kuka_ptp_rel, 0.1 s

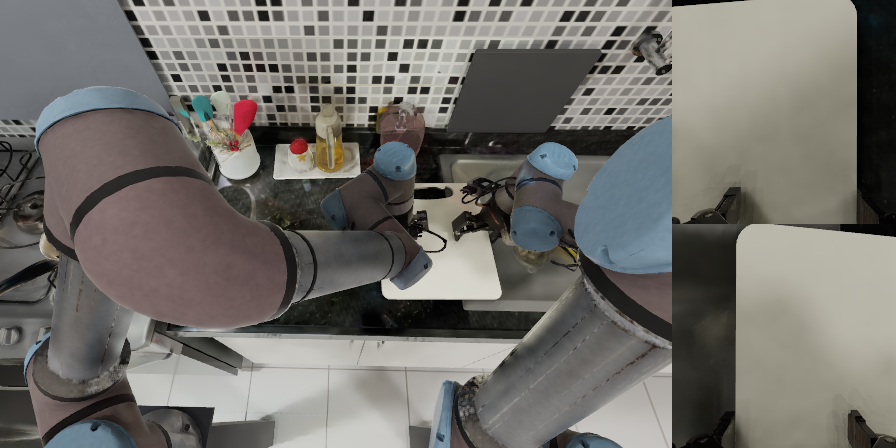R joints 69 -69 127 -143 -82 -21, 474 -328 16, -1 15 -99, 0 99 15, 87. L joints 36 -52 100 -144 -95 -54, 476 -135 13, 0 -15 -99, -1 99 -15, 88. Camera 72 1 806, 49 2 -87, 2 -100 -1

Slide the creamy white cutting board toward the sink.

R: GRIP(87.6)
